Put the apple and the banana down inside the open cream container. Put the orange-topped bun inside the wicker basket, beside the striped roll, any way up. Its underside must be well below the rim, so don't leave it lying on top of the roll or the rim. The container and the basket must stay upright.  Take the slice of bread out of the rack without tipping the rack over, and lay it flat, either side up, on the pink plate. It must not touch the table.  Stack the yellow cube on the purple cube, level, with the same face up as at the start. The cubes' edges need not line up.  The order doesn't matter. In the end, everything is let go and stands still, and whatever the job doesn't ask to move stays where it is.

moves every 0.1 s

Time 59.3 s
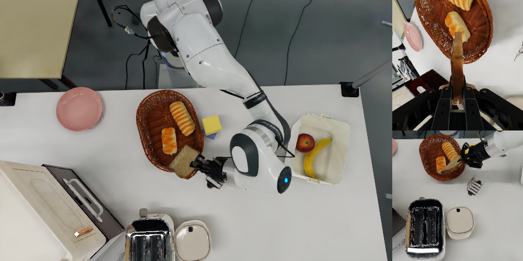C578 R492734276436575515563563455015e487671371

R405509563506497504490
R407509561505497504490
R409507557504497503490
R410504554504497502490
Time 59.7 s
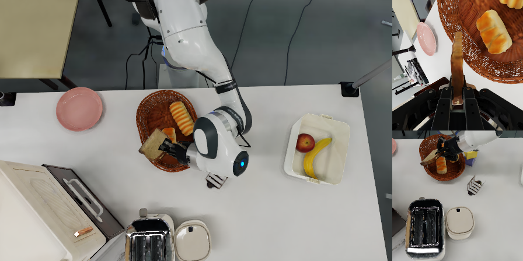C578 R465739291432571521560569460015e479659387

R411501551503497502490
R411500548503496503490
R411499546503495504490
R412499544503495504490
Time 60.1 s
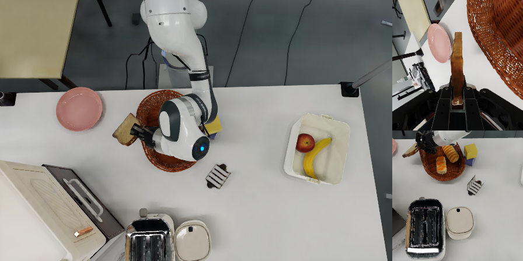C578 R434743308431568525559573465015e474654401

R412499543503495503490
R413498542502495503490
R413498541502496503490
R413498540502496503490
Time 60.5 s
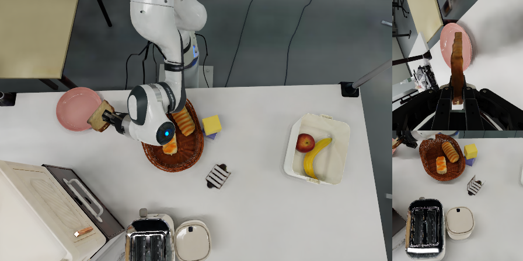C578 R411746320429565527557576468015e472652409

R414499538502496503490
R415501537502496502490
R425506531502496502490
R434510526501496502490
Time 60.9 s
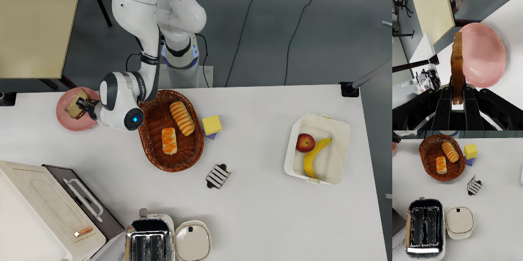C578 R384751334428563529556577471015e468652413

R455514514501496503490
R471517504501496503490
R483515496501497503490
R488512491500498503490
